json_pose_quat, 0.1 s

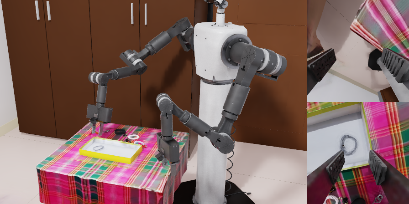R 680 -42 80, 22 20 -95, 60 -80 -3, 42. L 469 445 90, -5 3 -100, 4 -100 -3, 80. Camera 989 1678 878, -32 -88 -34, -94 34 0
{"right": {"position": [0.680, -0.042, 0.080], "rotation": [0.062, -0.939, -0.309, -0.138], "gripper": 0.042}, "left": {"position": [0.469, 0.445, 0.090], "rotation": [0.015, -0.999, -0.019, 0.026], "gripper": 0.080}}

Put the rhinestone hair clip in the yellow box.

{"right": {"position": [0.667, -0.087, 0.072], "rotation": [0.051, -0.962, -0.235, -0.134]}}
